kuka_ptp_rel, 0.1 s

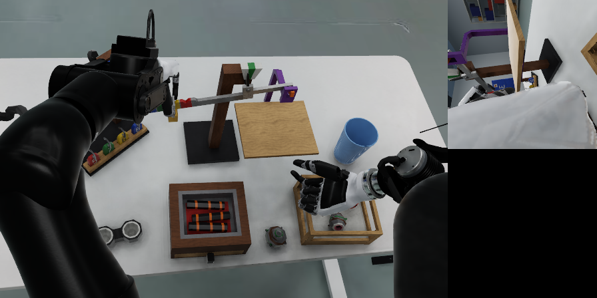R joints 97 -38 -28 99 88 -25 -9, 410 -70 106, 80 55 -23, -22 -9 -97, 23, tips -45 124 183, -47 169 202, -49 123 148, -68 130 137, -88 137 128. L joints -117 25 51 -70 27 -15 4, 506 175 182, -19 -44 -88, 98 -11 -16, 36, tips 36 109 189, 39 181 200, 43 125 148, 65 130 140, 85 134 133. Camera 21 201 850, 50 -15 -86, -7 -99 13

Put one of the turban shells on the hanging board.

R: GRIP(27.9)
L: PTP_REL {A1 -1.47, A2 0.39, A3 -0.05, A4 0.34, A5 -0.33, A6 -1.87, A7 0.08}
L: GRIP(42.0)
